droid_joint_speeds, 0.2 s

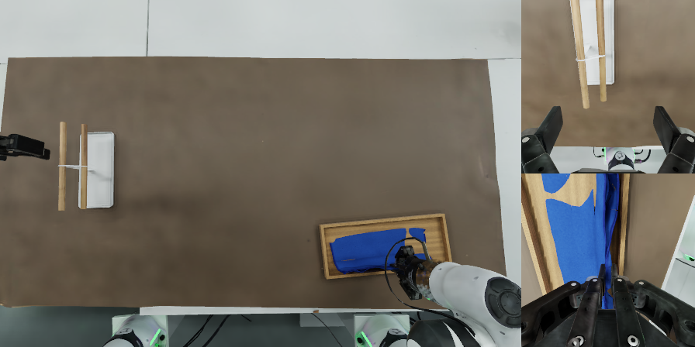R joints 10 -44 -5 -167 -2 120 94, 271 -371 96, -8 3 -100, -99 -9 7, 9. L joints -4 1 7 -94 -1 92 7, 549 489 306, -7 -2 -100, 2 -100 2, 89. Camera 457 -3 878, 10 0 -100, 0 -100 0

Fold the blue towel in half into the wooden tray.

[0.00, 0.00, 0.00, -0.03, 0.00, -0.04, 0.00, 1.00, 0.00, 0.00, 0.00, 0.00, 0.00, 0.00, 0.00, 0.00]
